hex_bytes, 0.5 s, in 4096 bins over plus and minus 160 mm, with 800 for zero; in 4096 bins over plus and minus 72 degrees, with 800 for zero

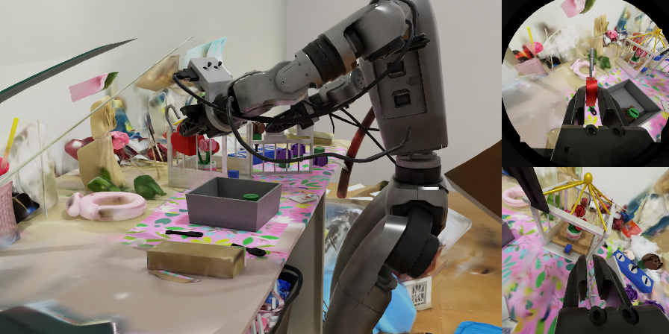R 42 248 1348, -88 45 13, 2 -24 97, 10. L -97 182 972, -61 42 67, 74 0 67, 16. Camera 368, 0 24 97, 100 0 0

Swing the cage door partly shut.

74CB5853FB5F8BD7F2E44800800800800800800FFF
